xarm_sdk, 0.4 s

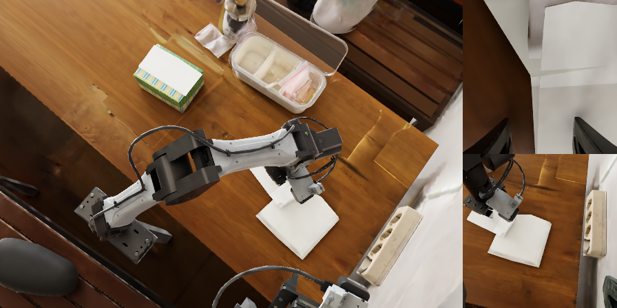R 169 -197 319, 69 15 -71, 20 -98 -1, 98. L 370 -19 17, 0 1 -100, -95 30 1, 45. Camera 125 -40 972, 20 15 -97, 61 -79 0
right.set_servo_cartesian([168.7, -196.5, 318.7, -179.5, -44.8, 11.3])
right.set_gripper_position(850)
left.set_servo_cartesian([369.7, -18.9, 17.3, 179.7, 0.4, -107.3])
left.set_gripper_position(388)

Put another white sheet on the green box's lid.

right.set_servo_cartesian([168.8, -196.5, 318.4, -179.5, -44.8, 11.3])
left.set_servo_cartesian([367.1, -20.4, 9.9, 179.4, 0.2, -107.3])
left.set_gripper_position(281)
